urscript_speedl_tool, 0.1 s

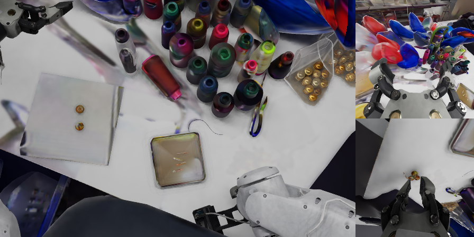R 149 982 -4, 0 100 0, -35 0 94, 23. L -231 704 364, 58 25 77, 81 -3 -59, 120. Camera 1025, 0 98 18, 100 0 0

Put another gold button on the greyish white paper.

speedl(in_tool([0.003, 0.003, -0.001, 0.00, 0.00, 0.00]), a=5) # right
rq_move(208) # right
speedl(in_tool([0.000, 0.000, 0.000, 0.00, 0.00, 0.00]), a=5) # left
rq_move(0) # left
